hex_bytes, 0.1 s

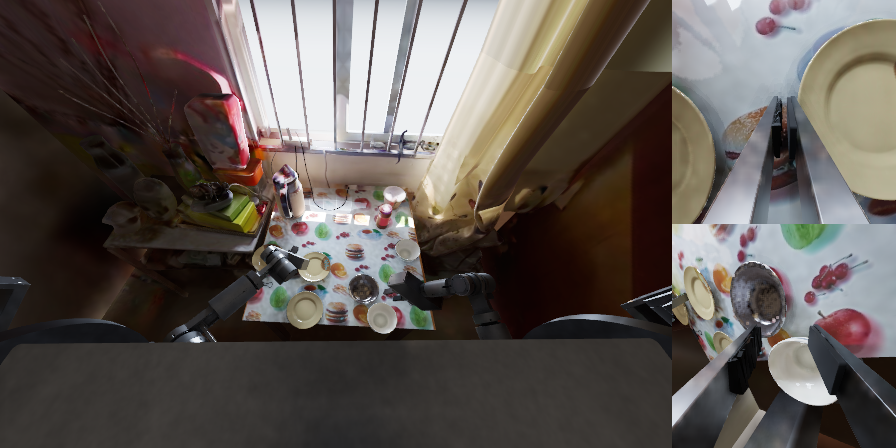R 210 856 293, -44 87 20, 79 49 -37, 40. L -177 950 490, 16 91 39, 92 1 -40, 4. Base. Camera 976, 0 81 59, 100 0 0

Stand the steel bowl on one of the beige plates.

8008008008008008009438068497F8800800800F38800800800
